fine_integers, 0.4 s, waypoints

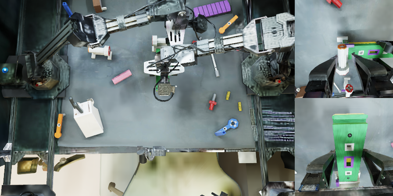R -2 -30 54, 1 0 -100, 1 100 0, 54. L 118 -57 117, -5 4 -100, -100 -1 5, 31. Camera -291 28 1039, 18 1 -98, -1 -100 -1
-236,-2976,5414,179,31363,-46,5373,11789,-5715,11652,22315,-22030,-972,3062

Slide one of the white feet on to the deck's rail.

-231,-2977,4731,184,31229,-34,1243,12164,-5558,12435,22288,-21999,-826,3033
